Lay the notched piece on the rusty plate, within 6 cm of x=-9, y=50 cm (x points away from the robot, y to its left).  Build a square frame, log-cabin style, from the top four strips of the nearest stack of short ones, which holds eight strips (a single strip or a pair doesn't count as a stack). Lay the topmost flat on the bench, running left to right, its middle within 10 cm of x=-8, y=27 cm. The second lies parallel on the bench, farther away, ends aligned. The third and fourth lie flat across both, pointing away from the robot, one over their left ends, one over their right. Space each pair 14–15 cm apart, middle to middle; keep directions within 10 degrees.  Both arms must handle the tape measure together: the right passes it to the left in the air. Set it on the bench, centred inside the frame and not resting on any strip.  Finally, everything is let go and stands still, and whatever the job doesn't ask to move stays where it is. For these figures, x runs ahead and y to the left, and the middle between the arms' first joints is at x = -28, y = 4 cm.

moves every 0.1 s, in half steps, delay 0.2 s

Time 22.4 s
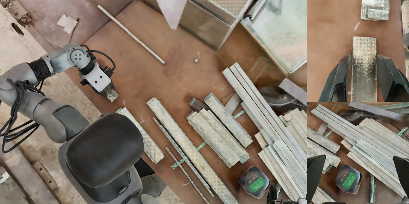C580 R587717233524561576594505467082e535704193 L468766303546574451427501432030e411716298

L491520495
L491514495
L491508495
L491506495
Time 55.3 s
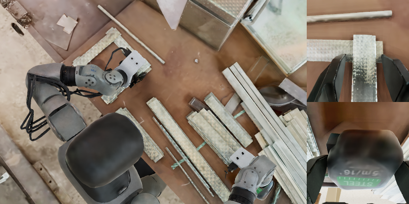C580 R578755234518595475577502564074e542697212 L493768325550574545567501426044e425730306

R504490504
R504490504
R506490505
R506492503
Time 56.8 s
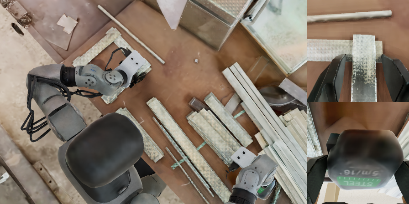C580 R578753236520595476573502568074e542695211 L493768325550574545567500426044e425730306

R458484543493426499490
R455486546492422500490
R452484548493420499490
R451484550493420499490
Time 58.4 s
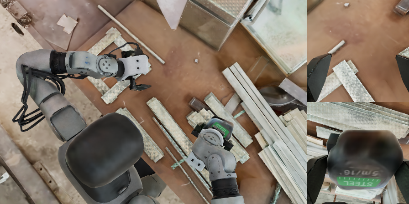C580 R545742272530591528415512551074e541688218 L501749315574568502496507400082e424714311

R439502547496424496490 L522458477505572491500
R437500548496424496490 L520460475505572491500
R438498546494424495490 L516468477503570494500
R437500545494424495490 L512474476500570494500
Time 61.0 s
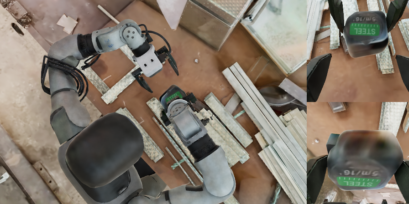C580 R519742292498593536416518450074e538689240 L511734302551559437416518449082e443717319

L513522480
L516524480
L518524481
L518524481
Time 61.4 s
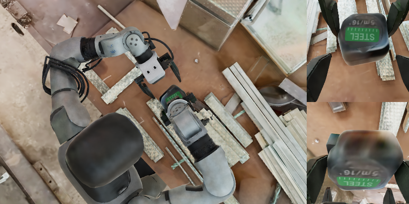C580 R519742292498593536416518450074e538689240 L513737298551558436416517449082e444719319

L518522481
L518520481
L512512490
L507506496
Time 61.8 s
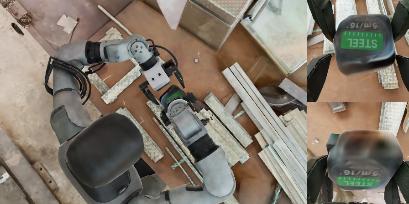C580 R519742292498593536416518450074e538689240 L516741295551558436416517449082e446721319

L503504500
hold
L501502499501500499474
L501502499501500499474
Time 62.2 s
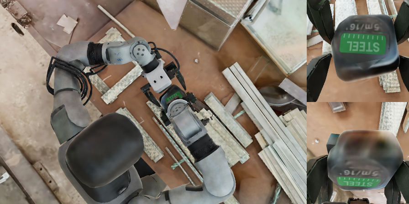C580 R519742292498593536416518450074e538689240 L516741294551559437416517448082e447722319

L500502497500502500483
L501502499500502500483
L500502500500502500483
hold
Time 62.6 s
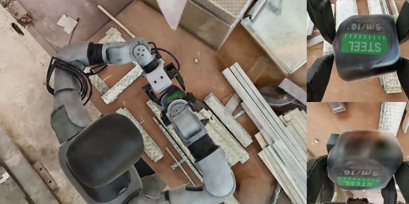C580 R519742291499593536416518450074e538689240 L517741294551558437416518448074e447722318

hold
hold
hold
hold
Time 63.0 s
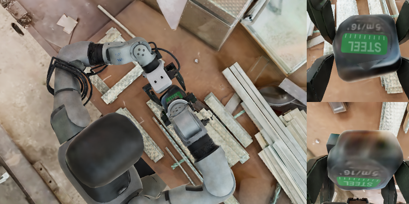C580 R519742292499593536416518450074e538689240 L517741294551558437416518448074e447722318

hold
R500500500501500501514
R500500500500500500508
R501502499501500499506
R507506496 L507490501
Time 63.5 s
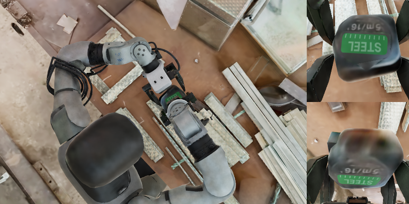C580 R518741292496593538416517449080e538689240 L516743294549560437415516450074e447722318

R507506496 L504490501
R505506494 L504490501
R502482486 L503492500
R502458477 L503496500
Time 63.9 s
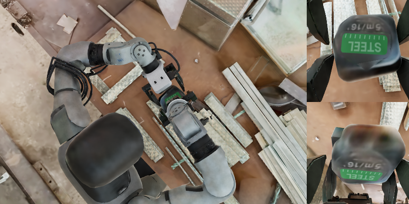C580 R518741292498593538416519449081e538688239 L516742294550559437416517449074e447722318

R506422459
R511404444
R534432425 L488506519503500503490
R552472415e502484392 L476512538503502506490
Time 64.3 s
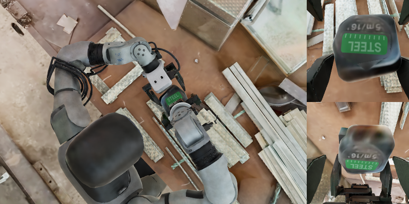C580 R522729286500592538415520451081e538683232 L517742294551559437416518449074e447722318

R554494433e499494407 L455522572506498511490
R537504455497494497500 L441530596509494514490
R513508480497492500500 L425536610508482515490
R510504493 L416536611505472515490
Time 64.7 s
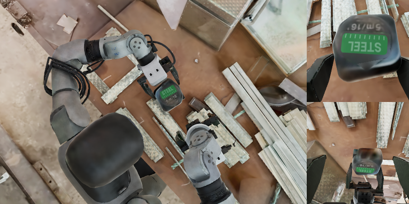C580 R530725273498593537415518451081e538679217 L510745304547563438415513449074e442720318

R500504500 L402534603499462513490
R500504500 L396526589495456506490
R500504500e493488499 L385516568487454499490
R500504500e493488499 L382502554485452489490
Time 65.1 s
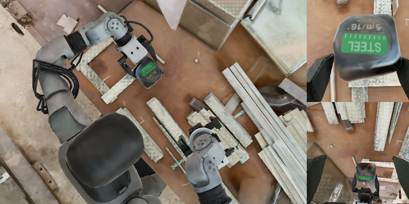C580 R531725272498593538416519450081e537679215 L491754322551568448427503432074e431716315

R499506499 L405514535488462483490e457472473
R501506499 L430528525495474479490e477512481
L458536516497484483490
R500496503 L456546503494490497490
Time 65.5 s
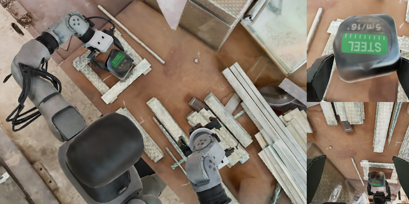C580 R531726272498593537416518449081e537679214 L473757328567560457445501416074e422713310

L470534500
L477528498
L483526498499500507490
Re493488499 L486526498499500507490
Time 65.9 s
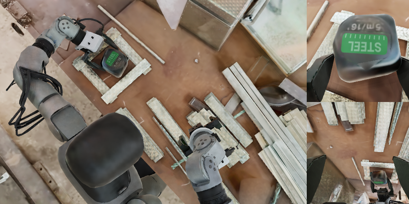C580 R531725272498593537416518450081e537678214 L469763329572556458449501414074e421718309

Re493488499 L486520498499500507490
L484516496499500507490
R501506499 L484512496499502507490
R500500500 L487510496499500507490
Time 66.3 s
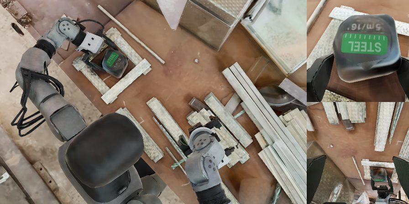C580 R531725272498593537416518449081e536677214 L469765329572556459449501414074e422720308

L487510496499500507490
L487510496497500506490
L490506499
L493504499
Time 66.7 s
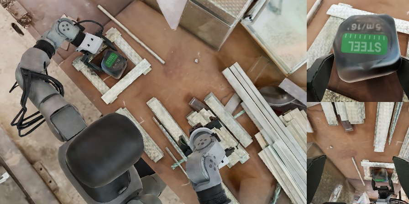C580 R531725272498593537416518450081e536677214 L468766328571557458449500414074e422720308

L496502499
hold
hold
hold
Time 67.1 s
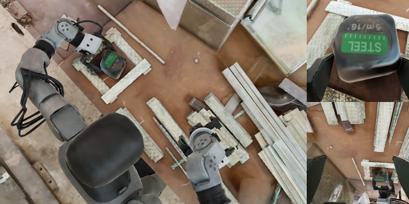C580 R531725272498593537416518450081e536677214 L467766328570558458449499414074e422720308

hold
L500500500501500501514
L500500500500500500510
L500500500500500500507
hold
L499504499
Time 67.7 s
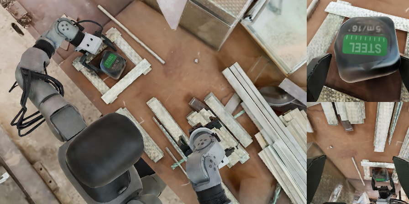C580 R531725272498593537416518450081e536677214 L468766329570558458448500414082e422720308

hold
L499488499
L499474499
L500444503499498499500
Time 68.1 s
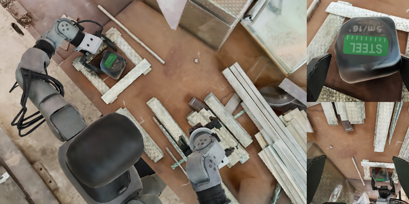C580 R531725272498593537416518450081e536677214 L467766328569558458449499414082e421718308

L500422508500496497500
L491416519501482496500
L484420529503470491500
L496430534506472484500
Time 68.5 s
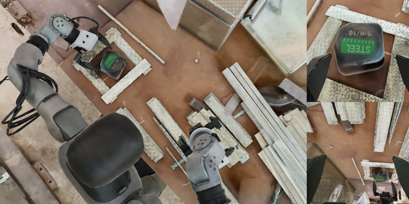C580 R531725272498593537416518450081e536677214 L462757328567562459452494413082e419709308

L513432539512480478500
L517452529511490483500
L505480513504496493500
L502494504
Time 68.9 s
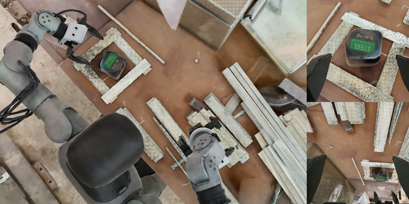C580 R531725272498593537416518450081e536677214 L460748332575558470464498407082e418701306

hold
L496500502
L496500502
hold
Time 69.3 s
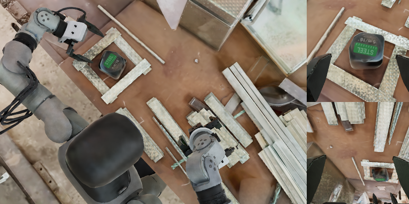C580 R531725272498593537416518450081e536677214 L461747333576558470463500407082e417701306

hold
hold
hold
hold
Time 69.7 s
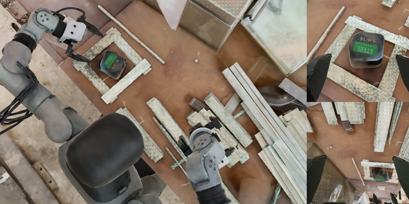C580 R531725272498593537416518450081e536677214 L461747333576558470464500407082e417701306

hold
hold
hold
hold
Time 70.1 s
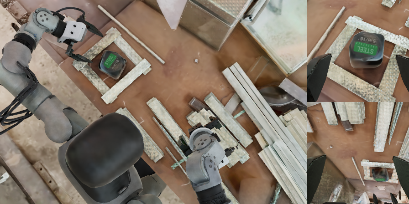C580 R531725272498593537416518450081e536677214 L461747333576558470464500407082e417701306

hold
hold
hold
hold
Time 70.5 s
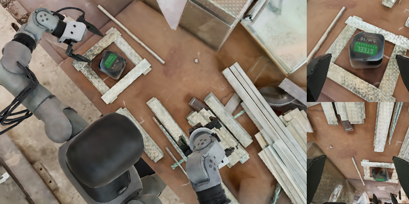C580 R531725272498593537416518450081e536677214 L461747333576558470464500407082e417701305

hold
hold
hold
hold
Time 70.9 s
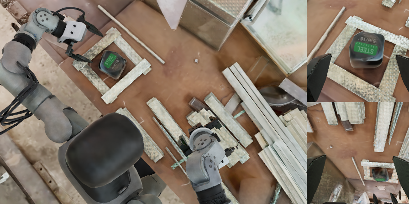C580 R531725272498593537416518450081e536677214 L461747333576558470464500407082e417701305

done
